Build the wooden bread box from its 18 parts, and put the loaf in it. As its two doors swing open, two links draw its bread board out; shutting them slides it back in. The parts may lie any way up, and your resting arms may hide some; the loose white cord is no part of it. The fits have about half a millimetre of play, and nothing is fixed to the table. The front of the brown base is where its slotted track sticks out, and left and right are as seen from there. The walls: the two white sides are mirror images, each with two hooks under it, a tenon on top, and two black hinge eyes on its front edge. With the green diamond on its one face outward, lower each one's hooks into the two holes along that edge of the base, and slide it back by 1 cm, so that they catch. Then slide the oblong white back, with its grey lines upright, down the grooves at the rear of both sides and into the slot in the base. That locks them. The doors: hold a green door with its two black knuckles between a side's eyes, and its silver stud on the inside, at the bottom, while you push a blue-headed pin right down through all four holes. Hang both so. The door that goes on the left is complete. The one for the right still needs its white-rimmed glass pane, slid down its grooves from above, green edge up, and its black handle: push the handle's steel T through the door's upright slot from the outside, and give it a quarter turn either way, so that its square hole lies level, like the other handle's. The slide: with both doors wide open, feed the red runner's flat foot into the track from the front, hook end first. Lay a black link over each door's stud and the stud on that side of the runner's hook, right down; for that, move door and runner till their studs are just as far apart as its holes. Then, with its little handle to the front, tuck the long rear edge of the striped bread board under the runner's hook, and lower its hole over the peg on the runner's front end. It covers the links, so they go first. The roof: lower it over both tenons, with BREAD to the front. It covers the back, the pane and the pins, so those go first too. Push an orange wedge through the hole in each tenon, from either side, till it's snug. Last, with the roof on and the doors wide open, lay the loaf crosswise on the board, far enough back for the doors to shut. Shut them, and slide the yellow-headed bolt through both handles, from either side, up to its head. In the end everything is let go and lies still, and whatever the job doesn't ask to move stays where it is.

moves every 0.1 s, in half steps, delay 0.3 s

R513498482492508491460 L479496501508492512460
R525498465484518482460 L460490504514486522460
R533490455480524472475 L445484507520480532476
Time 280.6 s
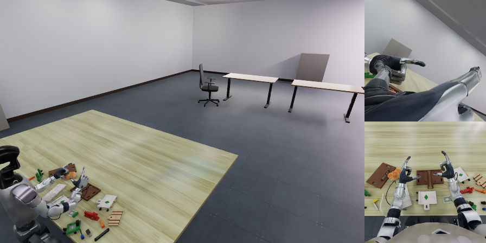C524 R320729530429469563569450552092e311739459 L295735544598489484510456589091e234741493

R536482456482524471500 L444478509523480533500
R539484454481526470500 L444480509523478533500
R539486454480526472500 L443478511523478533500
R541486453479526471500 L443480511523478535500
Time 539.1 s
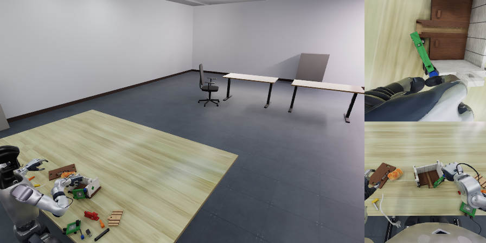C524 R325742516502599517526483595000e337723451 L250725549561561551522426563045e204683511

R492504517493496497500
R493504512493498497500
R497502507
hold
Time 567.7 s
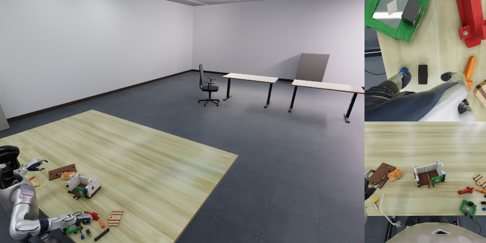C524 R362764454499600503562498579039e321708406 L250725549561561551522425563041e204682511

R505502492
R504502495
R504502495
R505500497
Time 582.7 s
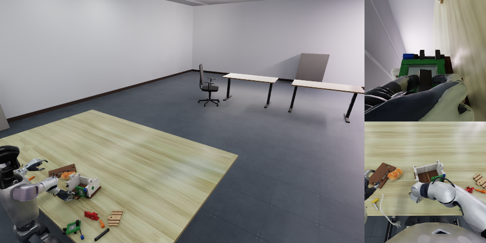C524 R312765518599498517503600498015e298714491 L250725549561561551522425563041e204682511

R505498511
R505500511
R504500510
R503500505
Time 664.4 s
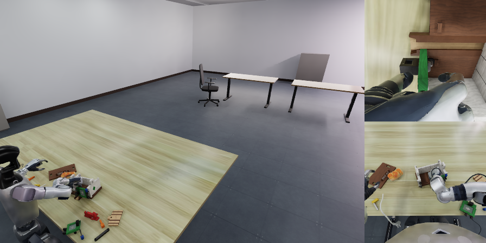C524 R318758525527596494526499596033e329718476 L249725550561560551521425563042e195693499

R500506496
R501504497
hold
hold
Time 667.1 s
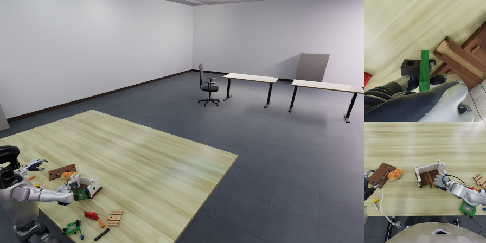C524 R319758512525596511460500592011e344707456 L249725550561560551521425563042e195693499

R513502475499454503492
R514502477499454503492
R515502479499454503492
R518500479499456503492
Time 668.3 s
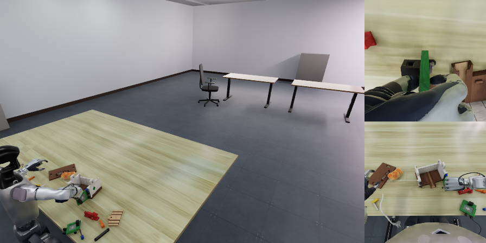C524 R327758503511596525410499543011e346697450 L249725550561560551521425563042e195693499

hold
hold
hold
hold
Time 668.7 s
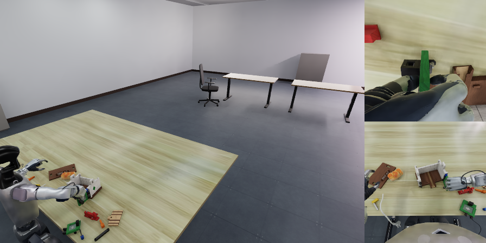C524 R328758502509596526406499535011e346696452 L249725550561560551521425563042e195693499

hold
R497500499499500503520
R497500499498500501520
R497500499498500501514
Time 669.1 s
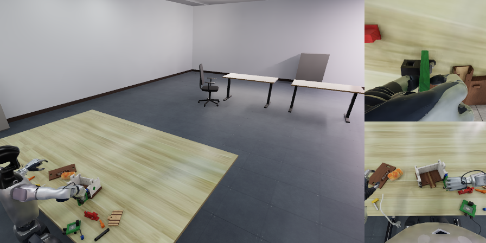C524 R328758502508596526406499535011e346697452 L249725550561560551521425563042e195693499

R506498501
R507496503
R504498502
R504498502
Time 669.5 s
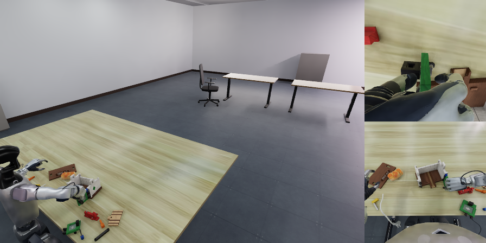C524 R327759502507597525406498534023e346697452 L249725550561560551521425563042e195693499

R504498502
hold
hold
hold
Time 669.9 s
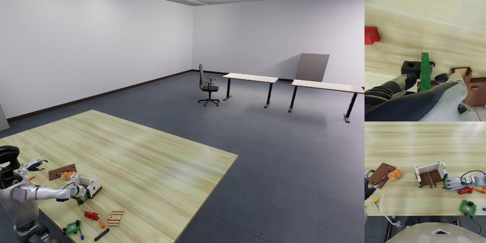C524 R328759502507597525406498534024e346696451 L249725550561560551521425563042e195693499

R499480498
R498460494
R494446490
R488446489
R490468492
R491488494
R493500497
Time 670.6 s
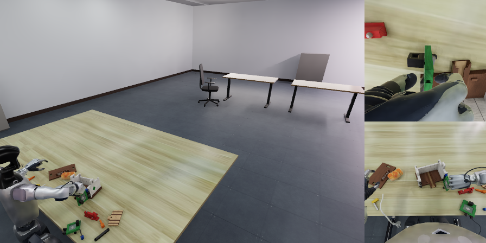C524 R329750501509596526407499536024e346692449 L249725550561560551521425563042e195693499

R494500499
hold
hold
R510482501505512508519
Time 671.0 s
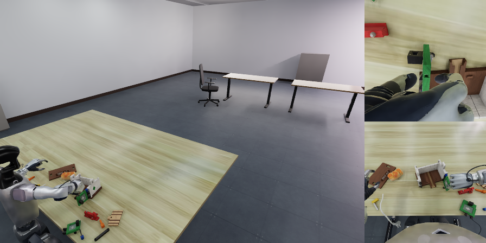C524 R328749501508596525406499535024e346690448 L249725550561560551521425563042e195693499

R524466504512526516519
R534452505516534521511
R533450507517536523500
R532452506518536524500
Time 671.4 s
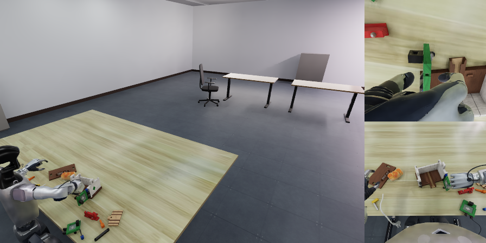C524 R330746501507596527409495541039e345690445 L249725550561560551521425563042e195693499

R532452506518536524500
R531454504518536524500
R531456504517536523500
R532460501515536524500
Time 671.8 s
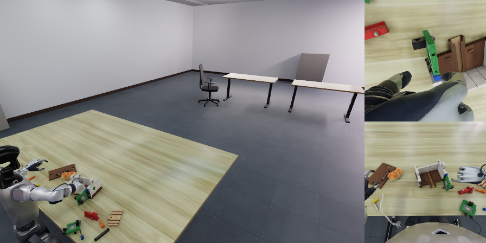C524 R335739501501594534420481556040e344688440 L249725550561560551521425563042e195693499

R531462499517536523500
R528466496518538524500
R527468494518538524500
R523472492518536524500
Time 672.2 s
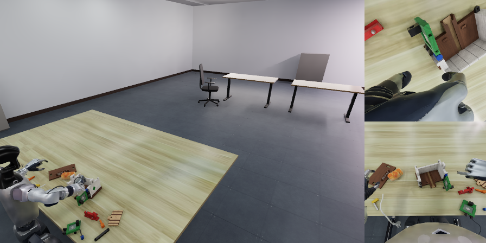C524 R342731501498590544440464571040e342686434 L249725550561560551521425563042e195693499

R524476489515536524500
R522482486515538524500
R523484483515538524500
R520490480515538524500
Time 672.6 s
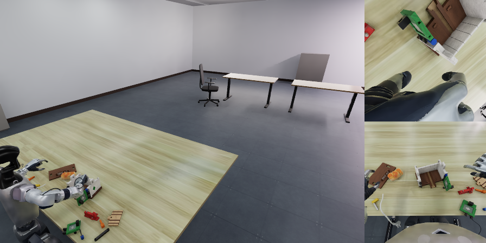C524 R345726500497585553459451577040e340685429 L249725550561560551521425563043e195693499

R519494478515538524500
R517500475515538524500
R516502473515538524500
R516506469515538524500
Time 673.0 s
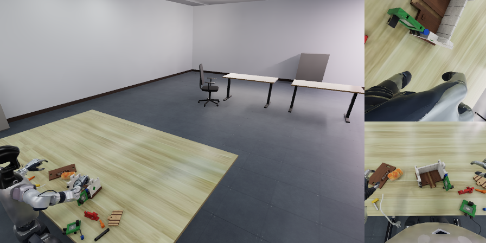C524 R349722497499578562487438578040e337683425 L249725550561560551521425563043e195693499

R514508467515538524500
R512512464513538525500
R511514462512538523500
R510516463511536521500
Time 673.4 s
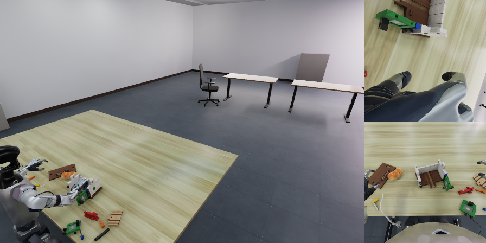C524 R352722493503572570513431571040e336682423 L249725550561560551521425563043e195693499

R507516467510532520500
R505516471508526516500
R503514479502516511500
R501514483501512509500
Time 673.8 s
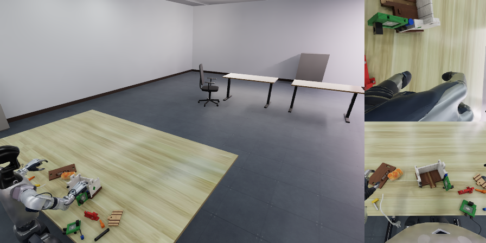C524 R353723488509566575536428559040e335682422 L249725550561560551521425563043e195693499

R500514481502512511500
R500514478505516511500
R500516478503516512500
R500514481501514509500
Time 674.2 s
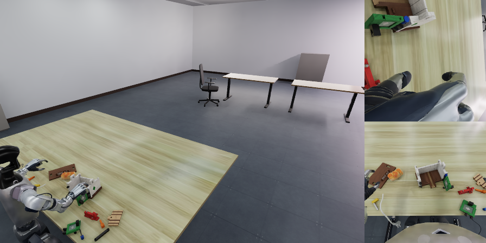C524 R354724485513563576545428553040e335682422 L249725550561560551521425563043e195693499

R499514487499508506500
R496512490
R496510493
R497510492
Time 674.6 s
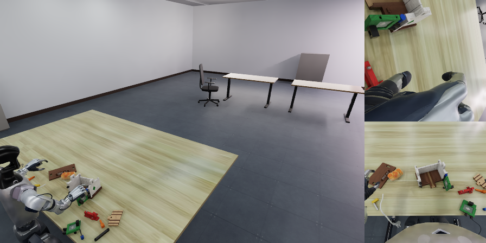C524 R355724483516562577552428547040e335682422 L249725550561560551521425563043e195693499

R497510495
R498508494
R497506495
R498504497
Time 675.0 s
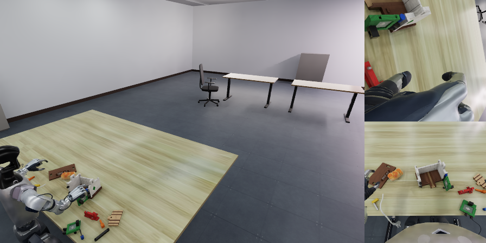C524 R355725483516562577553429546040e335682422 L249725550561560551521425563043e195693499

hold
hold
hold
R494520490488506508494
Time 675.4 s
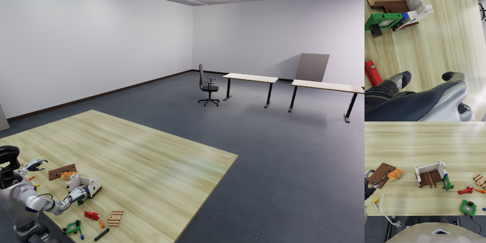C524 R355726482516563576554430547040e335682422 L249725550561560551521425563043e195693499

R487540480475514513494
R482556471465520520500
R482560469462522522500
R481560470463522524500
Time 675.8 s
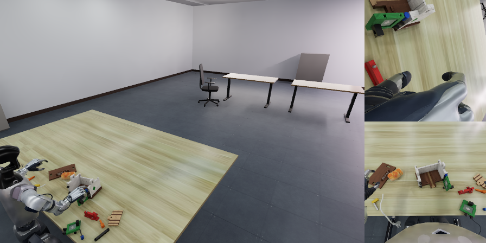C524 R354727481516566574555432549040e335683422 L249725550561560551521425563043e195693499

R481562467463522524500
R481562467462522522500
R482562464462522522500
R480560465462522522500
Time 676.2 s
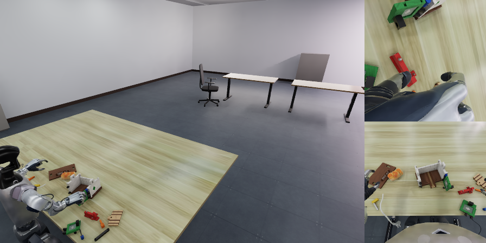C524 R350738476514583555570453554039e337684424 L249725550561560551521425563043e195693499

R483558466462522522500
R488538477474516514500
R492534477477514512500
R494532480478514510500
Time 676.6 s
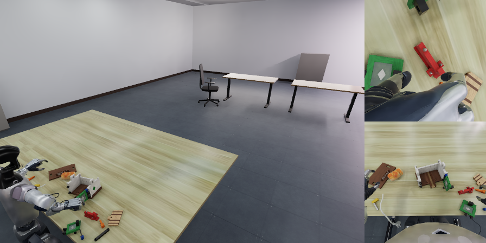C524 R347747471509593536579471554039e340688428 L249725550561560551521425563043e195693499

R492536479477514512500
R495524484484512508500
R498520485487510506500
R497518488487508506500
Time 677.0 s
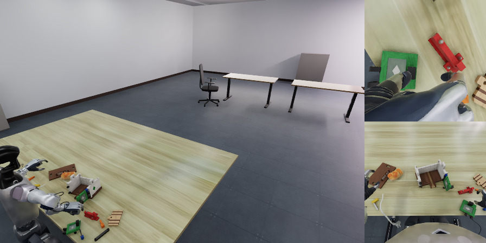C524 R344754468503598521585487551039e343691433 L249725550561560551521425563043e195693499

R495520489488508508500
R495516489488508508500
R496516490490508506500
R495516489489506505500
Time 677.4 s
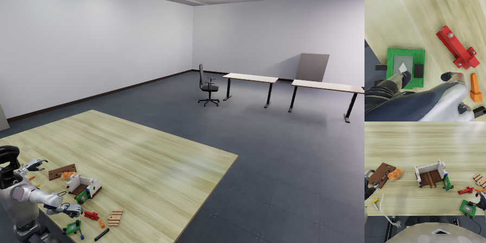C524 R344757466500599514588493547039e344693436 L249725550561560551521425563043e195693499

R496516490489506505500
R497510492490504504500e499512498
R500506496495504503500e498508494
hold
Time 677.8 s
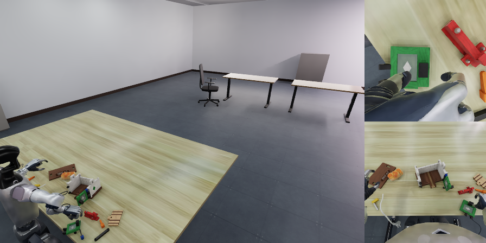C524 R343759465498600509589498545039e344695437 L249725550561560551521425563043e195693499

R503496505
hold
hold
hold
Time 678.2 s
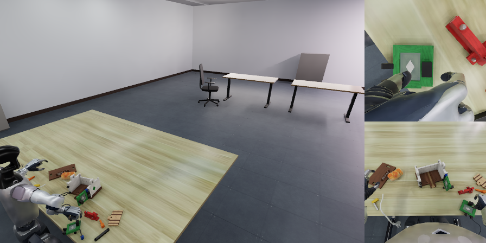C524 R342760464496600506590501544039e344696437 L249725550561560551521425563043e195693499

hold
hold
R500514500
R500526500
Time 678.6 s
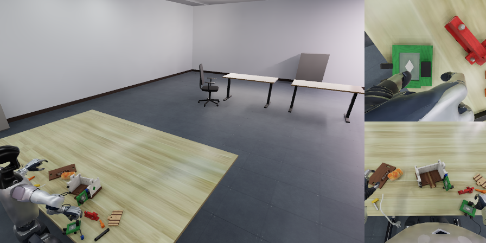C524 R343760464496600506590501544039e344696437 L249725550561560551521425563043e195693499

R500530500
R502524503
R502520503502502499500
R501520502
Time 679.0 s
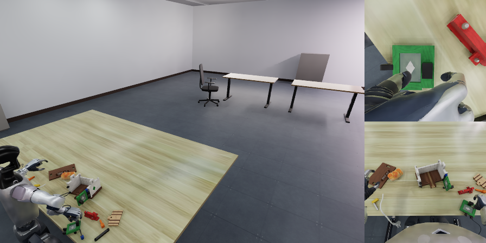C524 R342764464495600505590502543039e345698438 L249725550561560551521425563043e195693499

R500514500
R500514500
R500516500
R500518500
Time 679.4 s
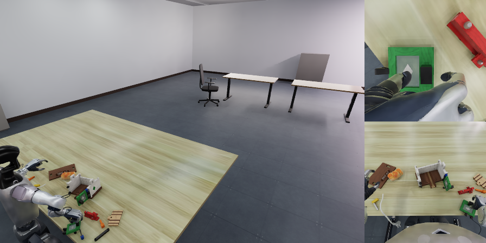C524 R342767464495600506591502542039e345701439 L249725550561560551521425563043e195693499

R500512500e496514493
R500506500e496510490
R500500504
R503496508
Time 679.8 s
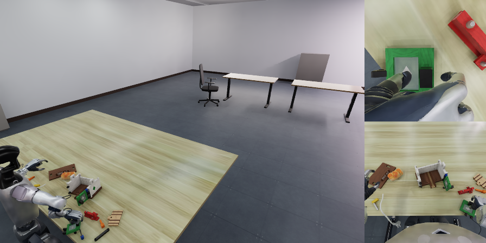C524 R342769464495600506591502541039e344703440 L249725550561560551521425563043e195693499

hold
hold
hold
R500500500502498499463
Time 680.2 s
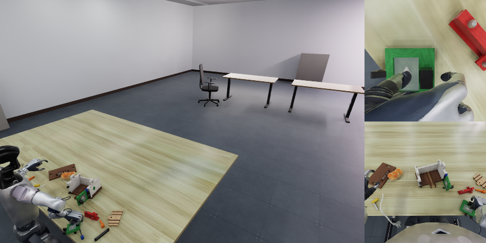C524 R342769464495600506591502542039e344704439 L249725550561560551521425563043e195693499

R500500500502498499463
R498500501500500500489
R498500501500500500489
R499500498498500501489
